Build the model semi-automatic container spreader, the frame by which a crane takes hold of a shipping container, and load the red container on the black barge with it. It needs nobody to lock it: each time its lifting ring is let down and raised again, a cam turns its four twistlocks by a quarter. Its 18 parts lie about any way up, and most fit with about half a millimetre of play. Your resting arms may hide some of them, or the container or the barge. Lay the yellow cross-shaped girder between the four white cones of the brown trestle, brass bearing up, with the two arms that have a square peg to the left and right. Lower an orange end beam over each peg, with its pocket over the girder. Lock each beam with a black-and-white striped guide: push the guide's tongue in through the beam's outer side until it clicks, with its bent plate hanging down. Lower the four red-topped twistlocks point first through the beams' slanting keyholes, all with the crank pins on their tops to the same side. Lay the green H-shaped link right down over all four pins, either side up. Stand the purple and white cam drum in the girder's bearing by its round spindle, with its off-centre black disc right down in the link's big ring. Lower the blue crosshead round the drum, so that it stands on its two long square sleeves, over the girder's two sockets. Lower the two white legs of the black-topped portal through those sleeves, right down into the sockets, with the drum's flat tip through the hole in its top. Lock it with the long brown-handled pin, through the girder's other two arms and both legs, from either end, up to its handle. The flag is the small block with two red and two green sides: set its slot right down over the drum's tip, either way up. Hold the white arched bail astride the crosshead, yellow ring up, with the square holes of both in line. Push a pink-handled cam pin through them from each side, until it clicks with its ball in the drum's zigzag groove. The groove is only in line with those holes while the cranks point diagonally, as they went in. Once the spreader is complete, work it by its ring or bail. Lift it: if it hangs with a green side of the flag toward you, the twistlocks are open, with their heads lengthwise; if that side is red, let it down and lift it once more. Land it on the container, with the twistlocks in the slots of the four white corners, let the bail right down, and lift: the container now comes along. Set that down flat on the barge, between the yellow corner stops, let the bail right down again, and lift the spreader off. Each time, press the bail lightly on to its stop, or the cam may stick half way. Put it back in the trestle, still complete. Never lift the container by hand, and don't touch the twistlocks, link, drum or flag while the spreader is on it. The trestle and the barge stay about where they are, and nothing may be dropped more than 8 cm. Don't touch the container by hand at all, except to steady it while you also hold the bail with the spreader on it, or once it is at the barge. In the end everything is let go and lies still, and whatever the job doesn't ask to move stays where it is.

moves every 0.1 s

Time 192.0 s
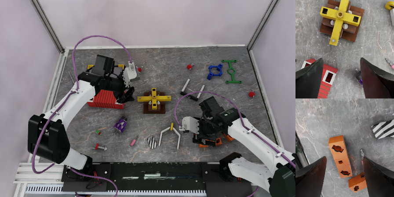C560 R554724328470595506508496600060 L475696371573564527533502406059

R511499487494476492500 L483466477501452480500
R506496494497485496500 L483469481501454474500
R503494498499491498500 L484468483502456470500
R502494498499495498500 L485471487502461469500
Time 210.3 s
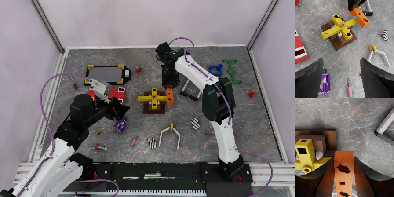C560 R519719395499596529600501499029 L468686354563531571578471444059

hold
hold
R498500502504500501490
R496499504508501502490
R497501501506501501490
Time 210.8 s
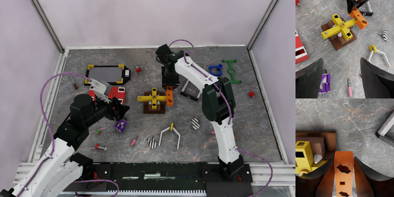C560 R519722395499596529600501499029 L468686354563531571578471444059

R499493501505501500490
R499487502504500500490
R499487501504500500490
R499488502503500500490
R499488502503500499490
R499488502504500499490
R499488502504500499490
R499488502504500500490
R499488502503500500490
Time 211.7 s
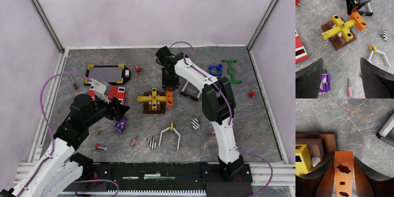C560 R519724394499596529600501498029 L468686354563531571578471444059

R499489502503500500490
R500489502503500500490
R500489501
R500491501
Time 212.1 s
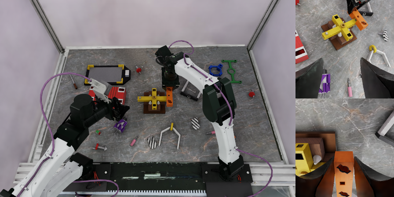C560 R519722395500595531600501498029 L468686354563531571578471444059

R500495501
hold
R500503500
R500503500
R500503500
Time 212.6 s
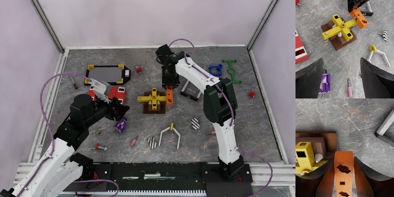C560 R519720395499595533600502498029 L468686354563531571578471444059

R500504499
R500505499
R501505498
R501505498
R501505498
R501503497
R501502496
R501502497
R500502497
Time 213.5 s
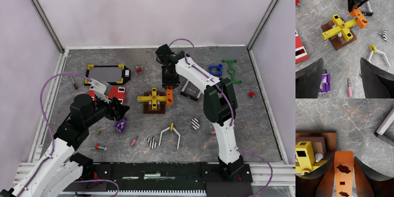C560 R519720395499595532600501498029 L468686354563531571578471444059

R500502497
R500502498
R500502498
R500502498
R500501498
R500501498
R500501498
R501502499
R501501499
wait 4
R501505499
R501508498498500499490
R501507499
R499506502
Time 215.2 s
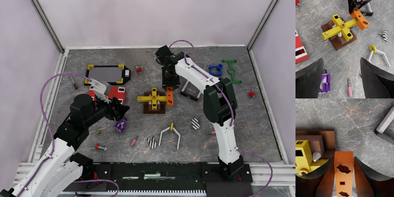C560 R520721394500595531600501498029 L468686354563531571578471444059

R498509503499500499490
R498511503
R498513503498500499490
R498511503
R498509503
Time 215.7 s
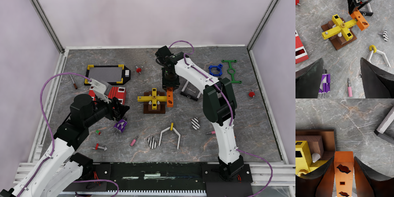C560 R520722394500595530600500498029 L468686354563531571578471444059

R498509503
R498509503
R498509503
R498509503
R498509503
R499508503
R499508502
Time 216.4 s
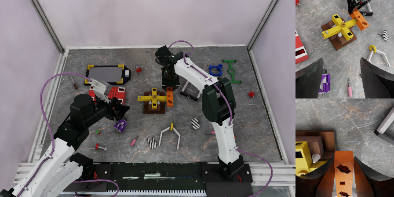C560 R520722394501596529600500498029 L468686354563531571578471444059

R499508502
R499507503
R499508502
R499507502
R499507502
R499508502
R499508502
R499508502
R500501500
R501494498
R500491500501500500490
R500488501502500501490
R500486502
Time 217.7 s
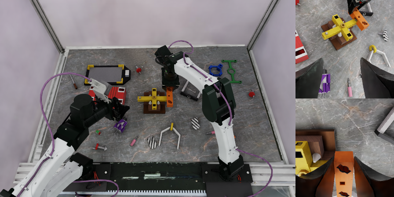C560 R520722394501596529600500498029 L468686354563531571578471444059

R499485502503500502490
R499485503503500502490
R499485503503500502490
R500485503503500502490
R499485503503500502490
R499485503503500502490
R499485503503500502490
R500486502503500501490
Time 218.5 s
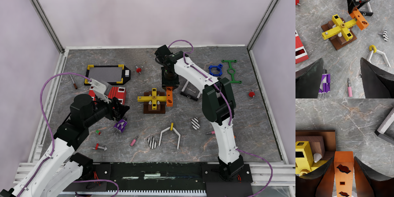C560 R519721394500595530600500498029 L468686354563531571578471444059

R500488501
R501489500
R501490500
R501490500
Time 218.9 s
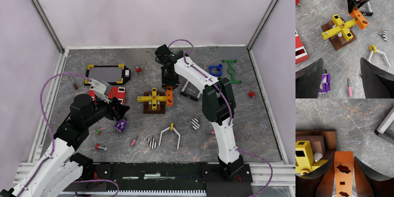C560 R519720394500595530600500498029 L468686354563531571578471444059

R500491501
R500492501
R500495501
hold
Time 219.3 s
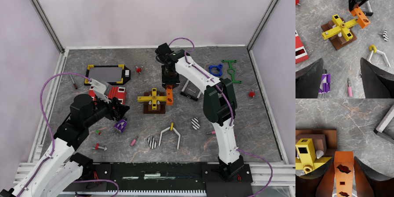C560 R519718394499595531600501498029 L468686354563531571578471444059

hold
R501502500
R501502500
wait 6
R500502502501499502490
R500502504503499503490
R500505502502499502490
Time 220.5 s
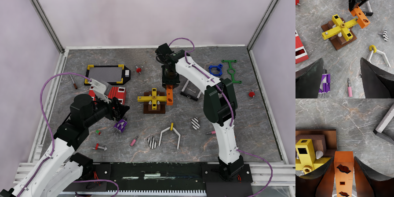C560 R519718394500595532600501498029 L468686354563531571578471444059

R501506500500499501490
R500506501
R500508501
R500510501498499500490
R500510500
R501510500
R500510500
R501510500
R500510500
R500510500
R500510500
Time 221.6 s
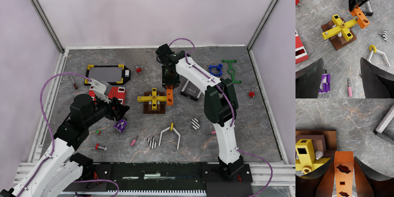C560 R519718394499594533600502498029 L468686354563531571578471444059

R499509500
R499509499
R500509499
R500508499
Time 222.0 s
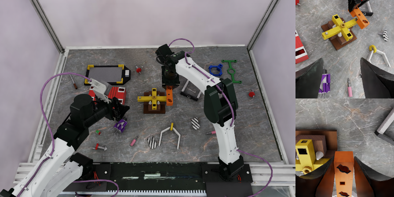C560 R519719394498595532600502499029 L468686354563531571578471444059

R501506499
R501503500
hold
hold
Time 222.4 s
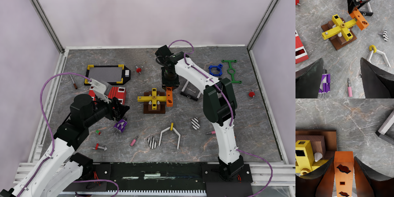C560 R519721394499595531600501499029 L468686354563531571578471444059

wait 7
R500501500
R500503500499500500490
R500506500
R500508500498500499490
R500510500
R500511500
R499508500
R499504500
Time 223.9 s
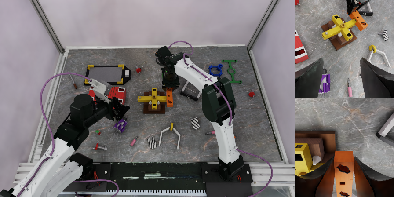C560 R519723394499595530600501499029 L468686354563531571578471444059

R500504500
R500504500
R499504500
R500504500
R500504500
R500503500
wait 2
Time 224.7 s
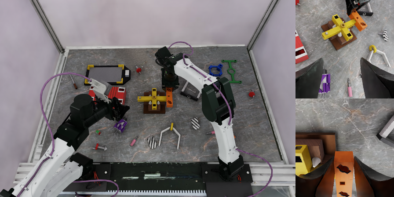C560 R519724395500596530600501499029 L468686354563531571578471444059

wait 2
R499502501
R499504503501500500490
R498506504502500501490
R499507502501500500490
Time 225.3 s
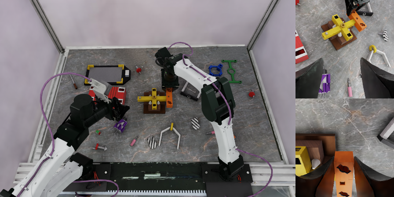C560 R519725395500596530600501499029 L468686354563531571578471444059

R500507500
R500504500500500500490
R500502499
hold
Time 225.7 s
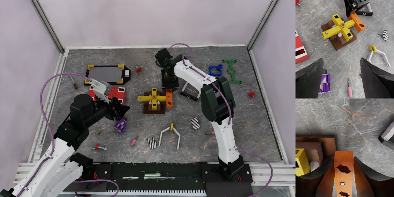C560 R519727395499596529600501499029 L468686354563531571578471444059

hold
hold
R500501500500500500533 L501497503506500503500
R500501500500500500533 L502494505513499507500
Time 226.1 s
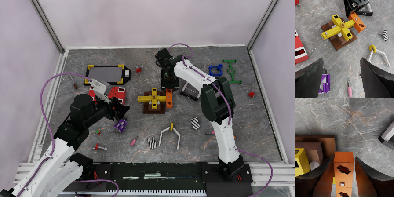C560 R519727395499596529600501499033 L468686354563531571578472444059

R502501496498500499528 L504497501520500512500
R504500493497500498500 L504502498525499515500
R503494489496500498500 L502509492529498518500
R503488485495500497500 L501511489532497520500
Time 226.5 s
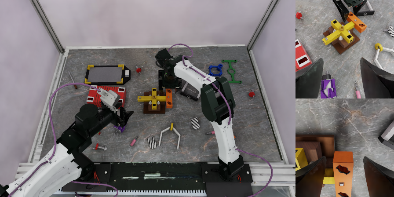C560 R520727394500596528600500499061 L473688350565523573575496434059

R504474480495499497500 L499511487531497518500
R504461478495499497500 L496510488529496516500
R514440481498496500500 L494513490522496513500
R524424482500493502500 L494516491516497512500
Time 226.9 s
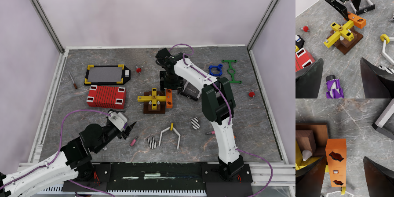C560 R522723389503598522600497501061 L475693342567513573570523432059

R544427489504490505500 L493511497510496508500
R560434498508487508500 L492507502506496505500
R576453494507487507500 L492503506503495503500
R582472484503485505500 L494502505502496502500
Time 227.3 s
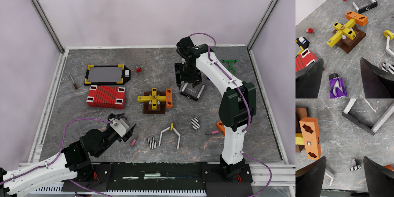C560 R542707387496597526600502507061 L474694341566511575569530435059

R576484472503482504500 L495503504501497501500
R569488466504480505500 L496503504
R564490458507479506500 L497504503
R561490456510478506500 L498503502
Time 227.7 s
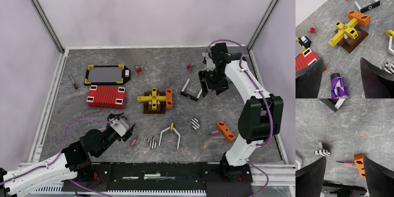C560 R567707374490597523598505518061 L474695341564511576570531436059

R555497451513477506500 L498502502
R549503448514476505500
R539512444517476504500
R532518443519476502500
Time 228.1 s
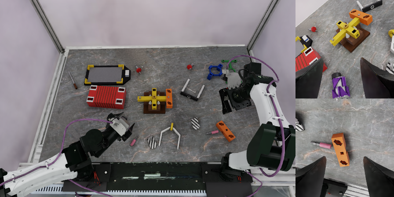C560 R586711354483594529595508532061 L473695342563511577571532437059

R520525445521477500500
R512528450522479499500
R501527460518484500500
R495524468513489501500
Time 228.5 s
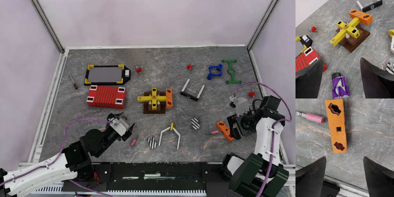C560 R591722334480590540591502542061 L473695342563511577571532437059

R492511486509491501500
R492502498507492502500
R494496505505494502500
R495495505504496503500
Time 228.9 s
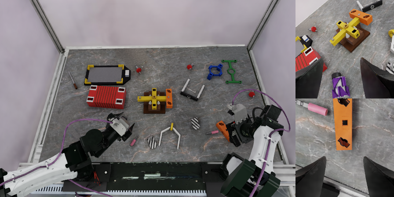C560 R590725331479588542588499547061 L473695342563511577571532437059

R495495504503497503500
R495495504503498503500
R495496504503499503500
R497496502
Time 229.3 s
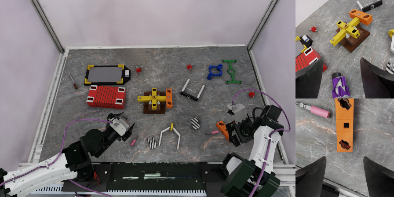C560 R590725332476587543587499549061 L473695342563511577571532437059

R498497502
R499498501
R500498500
hold
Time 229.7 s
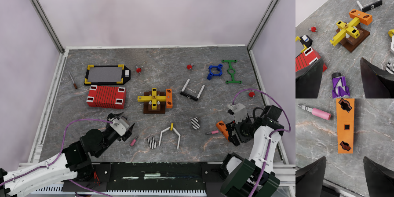C560 R589724332475586544587500549061 L473695342563511577571532437059

hold
hold
hold
hold
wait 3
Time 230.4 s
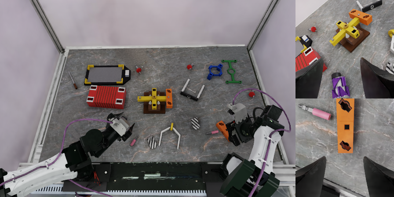C560 R589724332475586545587500549061 L473695342564511576571532437059

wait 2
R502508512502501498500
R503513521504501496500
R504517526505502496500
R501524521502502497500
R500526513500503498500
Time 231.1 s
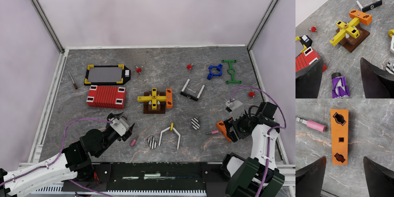C560 R589726338476584548587497550061 L473695342564511576571532437059

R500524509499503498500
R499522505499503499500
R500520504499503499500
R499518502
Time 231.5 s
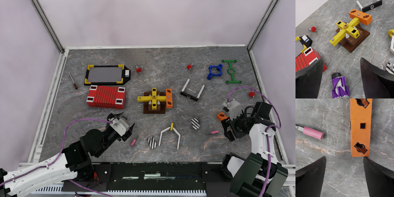C560 R588730340476584548587497549061 L473695342564511576571532437059

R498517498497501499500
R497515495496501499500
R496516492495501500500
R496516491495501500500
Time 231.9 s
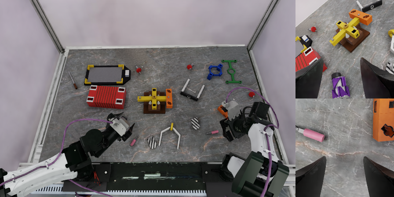C560 R587732340475585547587498550061 L473695342564511576571532437059

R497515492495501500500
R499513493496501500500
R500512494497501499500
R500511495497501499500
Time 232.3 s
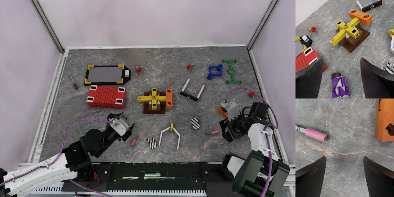C560 R586733340475586545587500550061 L473695342564511576571532437059

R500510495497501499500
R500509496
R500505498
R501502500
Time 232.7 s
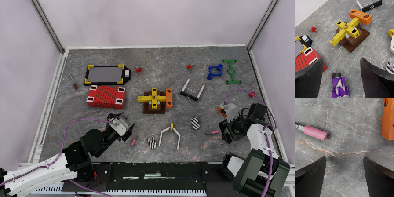C560 R586735338475587543587500549061 L473695342564511576571532437059

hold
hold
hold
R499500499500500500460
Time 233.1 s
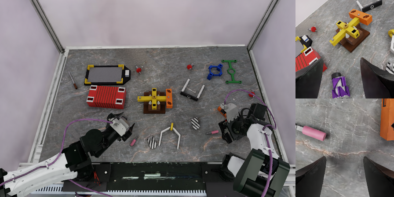C560 R586735339476587543587500549056 L473695342564511576571532437059

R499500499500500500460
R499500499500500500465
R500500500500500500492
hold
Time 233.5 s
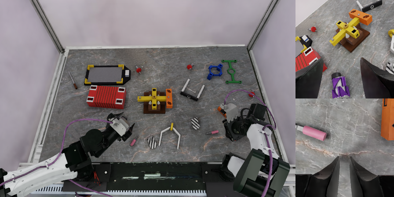C560 R586736338476587543587500549016 L473695342564511576571532437059

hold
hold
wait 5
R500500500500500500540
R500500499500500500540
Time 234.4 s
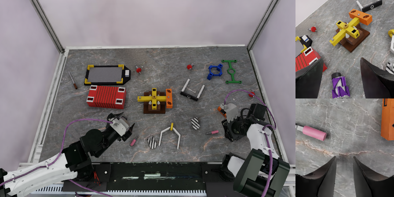C560 R586736338476587543587500549040 L473695342564511576571532437059

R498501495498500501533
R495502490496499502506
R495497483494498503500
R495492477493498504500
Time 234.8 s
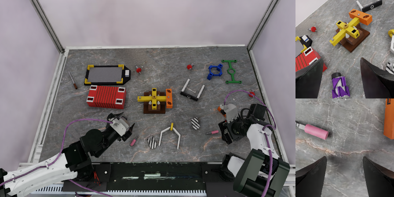C560 R585736337475588541587502549059 L473695342564511576571532437059

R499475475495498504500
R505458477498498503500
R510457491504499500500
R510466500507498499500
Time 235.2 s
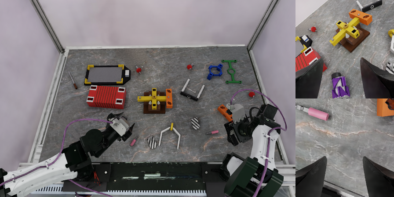C560 R589726333478588542589500546059 L473695342564511576571532437059

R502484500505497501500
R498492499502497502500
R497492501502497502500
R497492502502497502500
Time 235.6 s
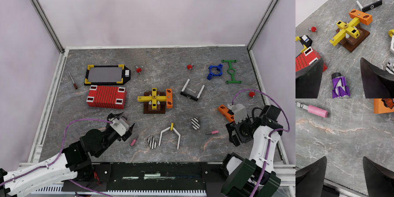C560 R590726332478588543588499547059 L473695342564511576571532437059

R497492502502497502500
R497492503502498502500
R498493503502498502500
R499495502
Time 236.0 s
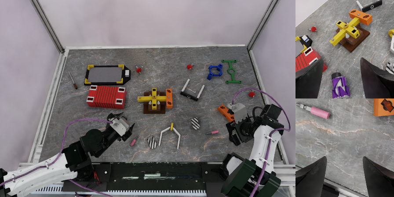C560 R590724332476587543587500549059 L473695342564511576571532437059

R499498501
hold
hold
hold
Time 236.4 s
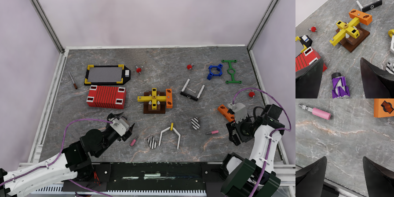C560 R589723332475586544587500549059 L473695342564511576571532437059

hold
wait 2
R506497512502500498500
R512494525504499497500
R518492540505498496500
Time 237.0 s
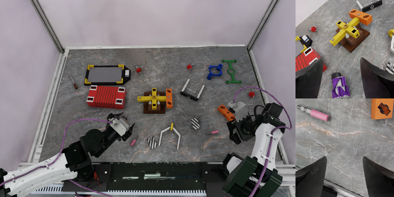C560 R591723335475586544587500550059 L473695342564511576571532437059

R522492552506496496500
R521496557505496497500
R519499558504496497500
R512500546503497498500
